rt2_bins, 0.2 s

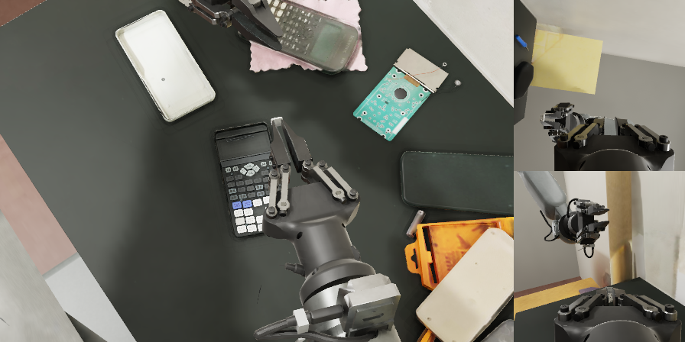R 338 4 273, 33 91 -23, 93 -36 -9, 10. L 358 46 373, 4 -99 14, 15 15 98, 17. Camera 143 -227 949, 21 29 -94, 81 -58 0

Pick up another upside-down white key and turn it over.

0 129 127 144 143 124 129 244 128 128 128 128 128 128 207
